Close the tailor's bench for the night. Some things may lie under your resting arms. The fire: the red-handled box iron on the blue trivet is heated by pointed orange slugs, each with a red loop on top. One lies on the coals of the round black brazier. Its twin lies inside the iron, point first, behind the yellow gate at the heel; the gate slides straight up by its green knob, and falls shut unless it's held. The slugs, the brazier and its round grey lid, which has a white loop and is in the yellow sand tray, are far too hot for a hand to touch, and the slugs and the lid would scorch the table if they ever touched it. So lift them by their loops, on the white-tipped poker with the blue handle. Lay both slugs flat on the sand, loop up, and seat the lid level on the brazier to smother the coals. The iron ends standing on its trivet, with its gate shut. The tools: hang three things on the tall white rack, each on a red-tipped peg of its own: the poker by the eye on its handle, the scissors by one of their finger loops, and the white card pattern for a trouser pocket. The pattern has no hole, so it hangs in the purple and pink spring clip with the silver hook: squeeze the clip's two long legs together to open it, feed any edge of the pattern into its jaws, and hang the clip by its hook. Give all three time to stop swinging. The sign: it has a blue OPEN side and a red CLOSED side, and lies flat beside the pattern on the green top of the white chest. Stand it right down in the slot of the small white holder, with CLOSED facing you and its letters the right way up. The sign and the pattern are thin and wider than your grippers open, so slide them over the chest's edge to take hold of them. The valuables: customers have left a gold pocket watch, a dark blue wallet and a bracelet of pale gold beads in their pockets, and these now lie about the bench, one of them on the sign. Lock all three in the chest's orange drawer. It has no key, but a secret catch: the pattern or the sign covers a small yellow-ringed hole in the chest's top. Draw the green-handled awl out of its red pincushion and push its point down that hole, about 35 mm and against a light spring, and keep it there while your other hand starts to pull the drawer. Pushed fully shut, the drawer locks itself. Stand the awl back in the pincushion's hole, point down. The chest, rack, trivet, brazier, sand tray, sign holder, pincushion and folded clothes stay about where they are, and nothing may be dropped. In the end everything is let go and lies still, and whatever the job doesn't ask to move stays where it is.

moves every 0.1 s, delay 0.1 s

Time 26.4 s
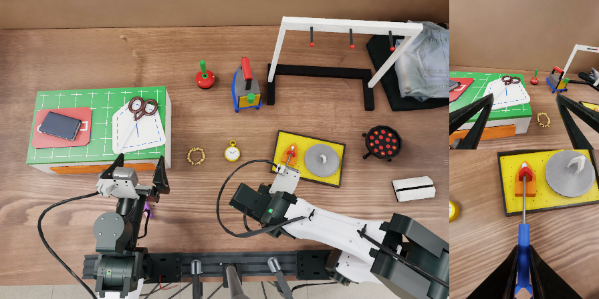C571 R537717294519586547593500463016 L453677309512506599599488489095

R497499496
R497499497
R497499497
R497499497
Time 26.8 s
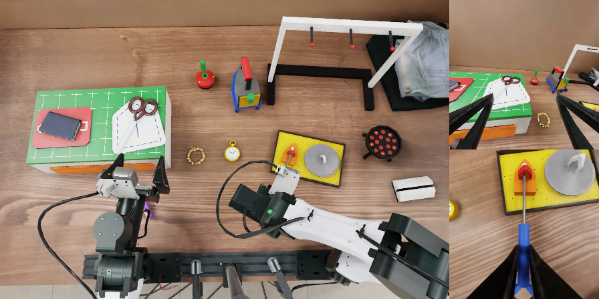C571 R537717294519586547593500462016 L453677309512506599599488489095

R497499498
R497499499
R497499500
R497498500
